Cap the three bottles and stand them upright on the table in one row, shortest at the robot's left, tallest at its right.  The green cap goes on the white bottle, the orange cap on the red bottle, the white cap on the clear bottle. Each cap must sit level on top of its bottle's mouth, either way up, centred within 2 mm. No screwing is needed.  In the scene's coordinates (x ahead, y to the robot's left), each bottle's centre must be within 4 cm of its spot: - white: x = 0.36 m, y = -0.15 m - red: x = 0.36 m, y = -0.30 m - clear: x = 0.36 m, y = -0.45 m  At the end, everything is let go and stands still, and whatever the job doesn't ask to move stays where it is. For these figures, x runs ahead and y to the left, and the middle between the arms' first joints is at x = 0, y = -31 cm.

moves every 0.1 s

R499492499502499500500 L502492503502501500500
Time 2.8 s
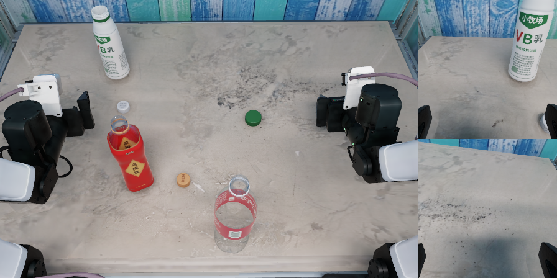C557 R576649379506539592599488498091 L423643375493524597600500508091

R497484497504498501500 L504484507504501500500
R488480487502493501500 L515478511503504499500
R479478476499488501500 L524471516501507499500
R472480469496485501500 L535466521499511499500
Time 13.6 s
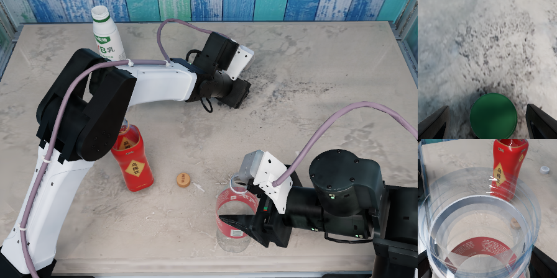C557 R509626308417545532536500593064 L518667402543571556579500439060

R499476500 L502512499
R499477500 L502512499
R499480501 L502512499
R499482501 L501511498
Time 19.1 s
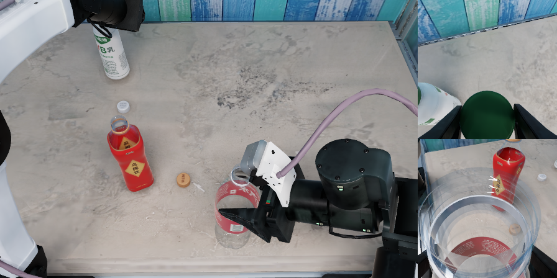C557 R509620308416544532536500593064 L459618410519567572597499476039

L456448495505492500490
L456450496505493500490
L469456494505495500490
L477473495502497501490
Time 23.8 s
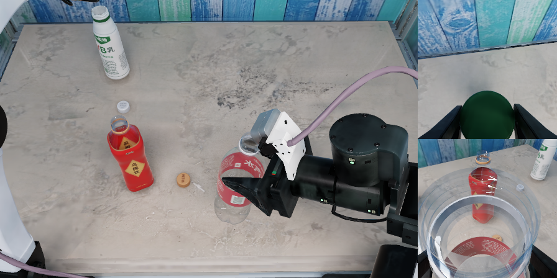C557 R512612318419538544548500588064 L440608418509567574599500488039

R517501537499512498490 L498536510492499501490
R517502538499511498490 L498531510493499501490
R517501539500511499490 L498527509495499501490
R515498539501511500490 L498527509495500501490
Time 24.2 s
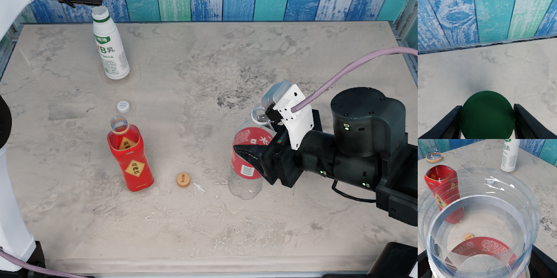C557 R517613329427541555560500580064 L440611419509568572599500488039

R514497538501511500490 L498529508495500501490
R514496539501511501490 L498530508495499501490
R515495540502511501490 L498532508495499500490
R516497541502511502490 L498533508495499501490
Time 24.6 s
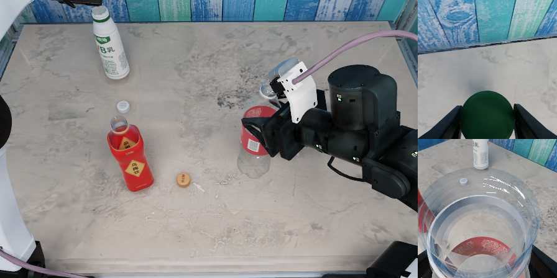C557 R523615344438543566573500569064 L440611419509568572599500488039

R516499541502511501490 L499535508495500501490
R517499541502512501490 L498536508495500501490
R517497542503512501490 L498536508496500501490
R518496543503513502490 L499534509496499500490
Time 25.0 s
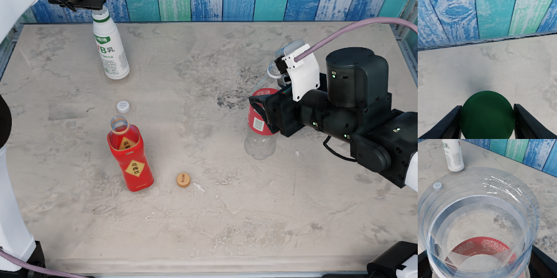C557 R527617357447544572581500559064 L440614418509570571599500488039

R520497544503514502490 L499532509497500500490
R521499545503516501490 L499528509
R517497532502512502490 L499529509
R516504526501511502490 L499527508
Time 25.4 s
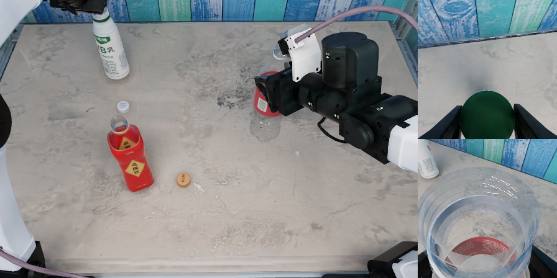C557 R531618368456543578587499550064 L440616418509570571599500488039

R516508522501510502490 L499525508
R515512522500510501490 L499526508
R513517515499508500490 L499526508497500500490
R511517507499506500490 L500525508
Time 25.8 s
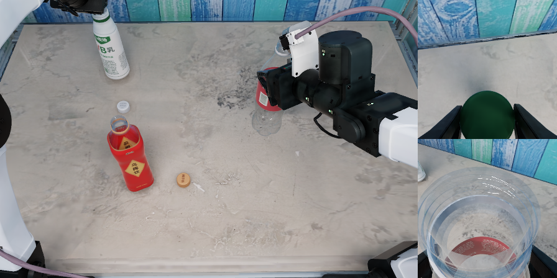C557 R533621373460543581590499545064 L440616419509569571599500488039

R510517503499504500490 L500524506497500500490
R510522500497504500490 L500522506497500500490
R510527498495504499490 L500521505
R510528498495503499490 L500518504
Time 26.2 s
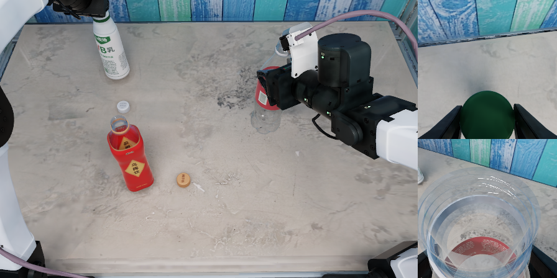C557 R533621374461541582590499544064 L440620420509571570599499488039

R510527498495503499490 L500512502
R510527497495503499490 L500504501
R510525497495503499490
R510522498496503499490
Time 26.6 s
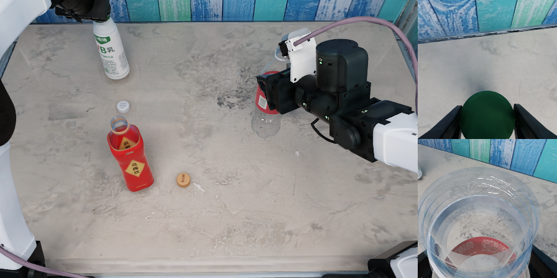C557 R533624373461542582590499543064 L440622420509571569599499488039

R509519498496503499490
R509518498496503499490
R510518498496503499490
R510519498496503499490
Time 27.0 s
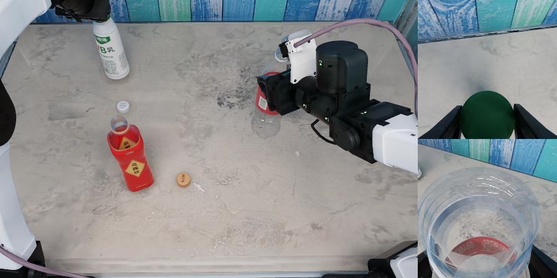C557 R534626373461542582590499543064 L440622420509571569599499488039

R509516498496503499490
R505510499497502499490
R502503499
R502503499
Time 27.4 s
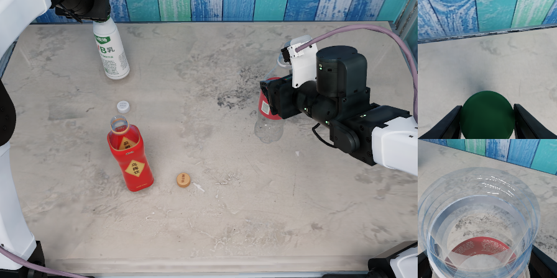C557 R535628373463544582591500541064 L440622420509571569599499488039

R501503499
R501503499
R501503499
R501503499
R501503499
R501503499
R501503499
R501503499
R501503499499500500528 L500500500500500500521
R501503499499500500528 L500500500500500500521
R500502499499500500519 L500500500500500500515
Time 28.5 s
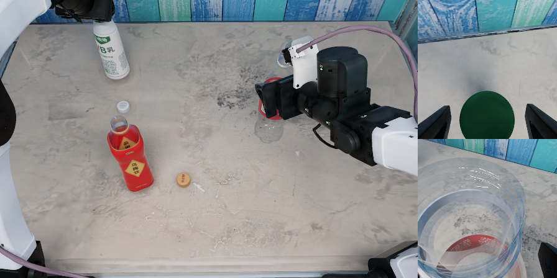C557 R536629373464545582591500541090 L440622420509571569599499488059

hold
R498498500
R498498500
R500490495502499501500 L500491499502500500531
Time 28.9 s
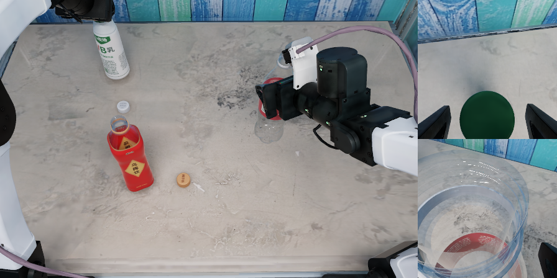C557 R536629373464545581591500540090 L440622420509571569599499488059

R502482490504499502500 L500482497503500500531
R508480477504499502500 L499468494506500500516
R513477465504499502500 L499454492508500499500
R508486458501498500500 L498441489511500499500
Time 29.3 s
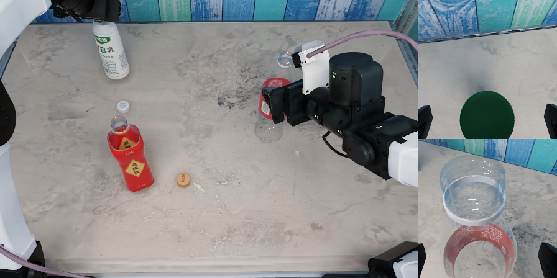C557 R539624366463542583591500540090 L440622420509571570599499488090

R501496456497498499500 L498427486513500499500
R493510457493498497460 L498436478509500499500
R486519456491497496460 L497451472505500500500
R479513467492498497478 L499467460501502500500
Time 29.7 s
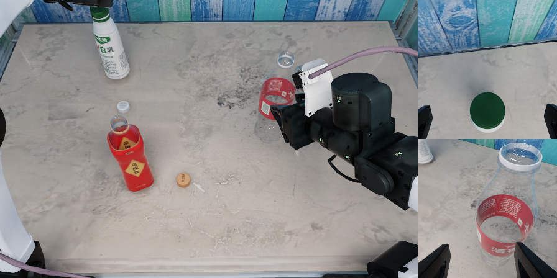C557 R537625355461546580590500544051 L439610418510566575599499488090

R474504478494499498500 L500477451499504501500
R468500490495499499500 L501484444498506501500
R463497497496499499500 L503482444499507501500
R459493506498498500500 L504481445500508501500
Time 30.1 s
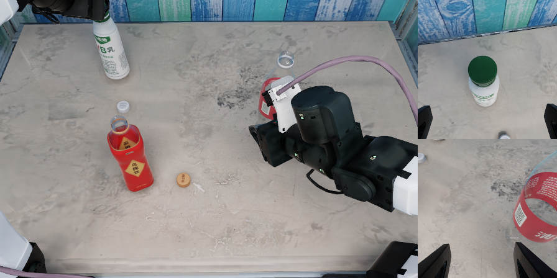C557 R525632348460556572587500549050 L439607403512568573599499484090

R457491510499497501500 L505482445500508501500
R457491518500497502500 L506486445500508501500
R456489522501496503500 L507489444499509501500
R455487527502495504500 L507491444499509501500
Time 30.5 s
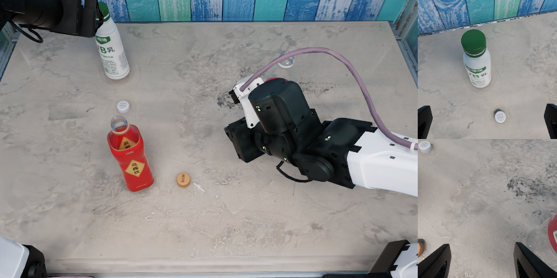C557 R515637352461564567586498551050 L439604389516568572598499478090

R453485529503493505500 L508492444499509501500
R451485529503492505500 L510494444499509501500
R451486529503490505500 L512495444499510501500
R451488529503490504500 L513497444499510501500
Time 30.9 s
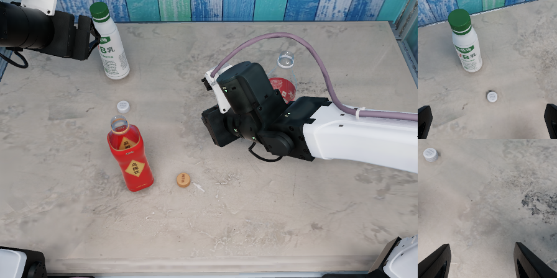C557 R505639359460565564584499554050 L441603377520568571596500473090

R452489529503490504500 L513499444499509501500
R452490529503489504500 L514501444499509500500
R452491529503489504500 L514502444499509500500
R452491528503490503500 L513504445498509500500
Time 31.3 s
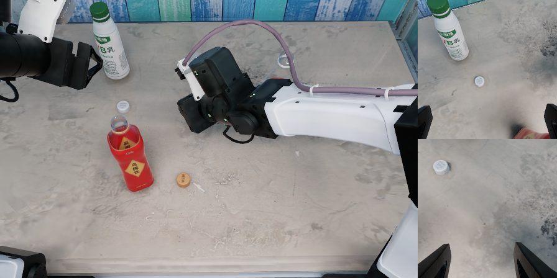C557 R491641369456566560580500560050 L445603361527567569593500464090

R452493527503490503500 L513505445498509501500
R453495525502490502500 L513508446498509501500
R454499522501490501500 L512510446498508501500
R455502520500490500500 L509515448498507501500
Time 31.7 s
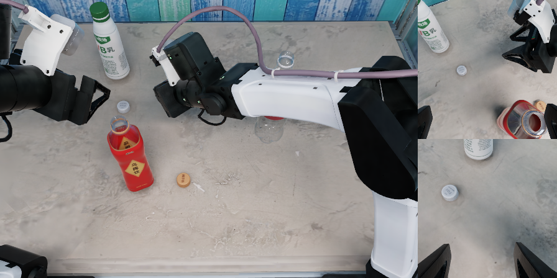C557 R478642379452565559577500563050 L451604346535567566588500453090

R456504519499490499500 L506519450497505501500
R455507516499490499500 L502524459497503501500
R455509514499490499500 L500527467497502502500
R454513511499489498500 L499527476497500502500
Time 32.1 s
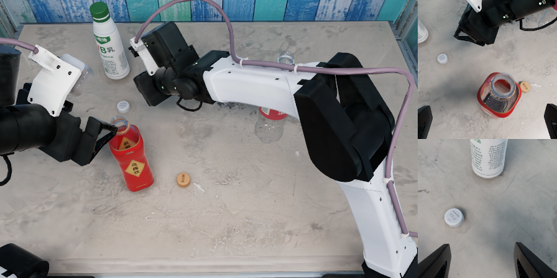C557 R468645386450565557575500566050 L455610335540567562585499447090

R453516509499489498500 L501525481498500502500
R465511501499490498500 L499515488
R471515496498491498500 L499510493501498500500
R476517495497492497500 L499505496502498500500
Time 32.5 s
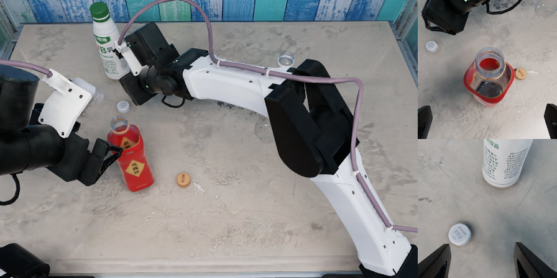C557 R458650391448567553572500570050 L456618330540571558583499444090

R473517498498492498500 L501505496
R479514495498493498500 L500501498503499499500
R483516491498493498500 L499498499504498498500
R484512491499493499500 L499497500504498498500
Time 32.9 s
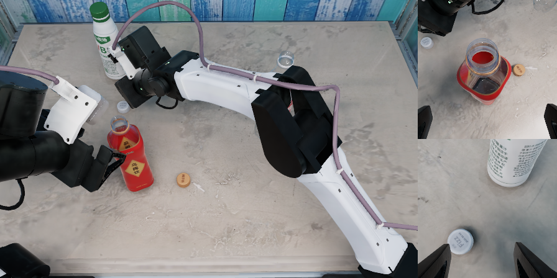C557 R455656392449569551571500571050 L457620329540572557582499443090

R483510493499493500500 L499497500504498498500
R483509493500493500500 L499497500503498499500
R483509493500493500500 L499497500503498499500
R484508492500494500500 L499497499503498499500
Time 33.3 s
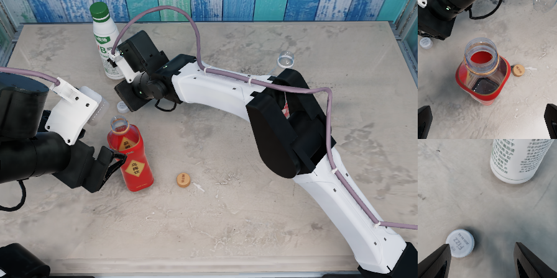C557 R454659392449570550570500572050 L457621329540572557582499443090

R483507493500494500500 L499497500503498499500
R483507492499494500500 L498498500503498499500
R485505493500494500500 L498497500503498499500
R487503492500494500500 L498497500503498499500
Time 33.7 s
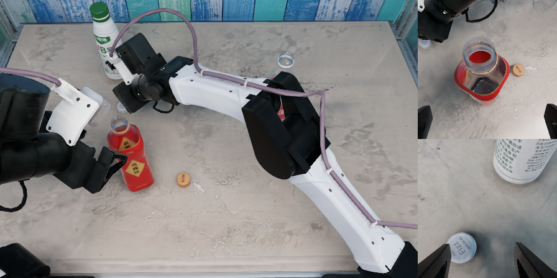C557 R453661393449571549569500572050 L457621329540572557582499443090

R488502491500494500500 L498496500503498499500
R488501492500494500500 L498497500503498499500
R488501492500494500500 L498497500
R488501492500494500500
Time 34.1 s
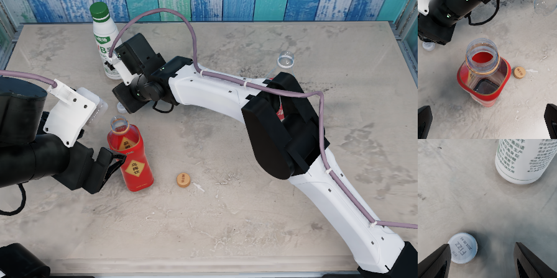C557 R452661392449571549568499573050 L457620329540570559583499445090

R489501492500495500500
R493501494499497500500
R497501497
hold
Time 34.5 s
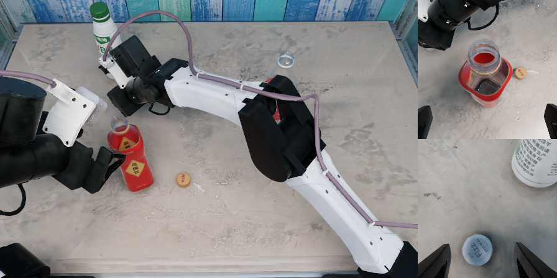C557 R449662390447571546565500576050 L457620329540570560584500445090

R501500502
R501499502
R501499502
R502500502
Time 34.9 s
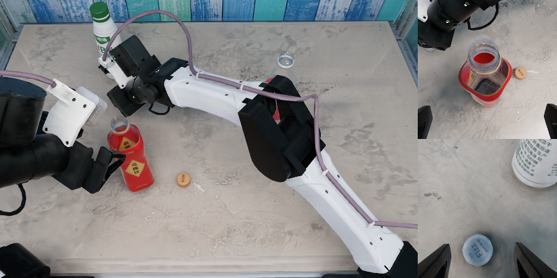C557 R449662390447571546565500576050 L457620329540570560584500445090

R502500502
R502500502
R501500502
R502500502
R501500502
R498512500 L505509509504501497500
R494523498501499500500 L510518518508501495500
R494522498 L509515517507500495500
R494518499 L511508520510501494500
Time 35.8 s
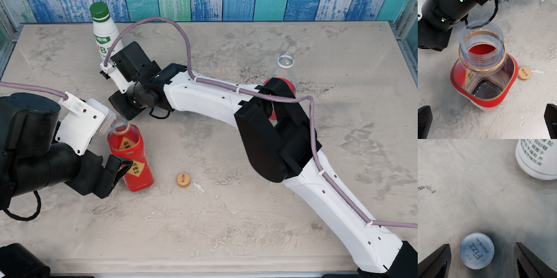C557 R449667390448572545565500576050 L458628332540568561584500445090

R495511499 L513500523512501492500
R494506499 L512505523512501492500
R495505499 L510500517509501494500
R496507498 L510495516509502494500
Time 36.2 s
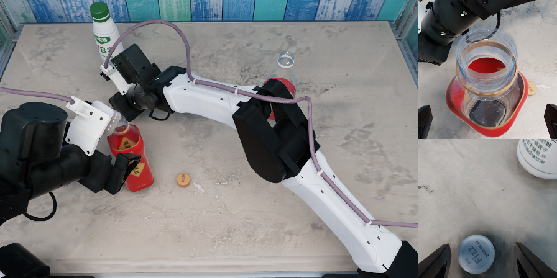C557 R449667390447571546565500576050 L460632336543561567584499446090

R496508498 L510494515509502495500
R496508497 L509499513507502496500
R497509497 L508502511506502497500
R497507497 L507501511506502497500
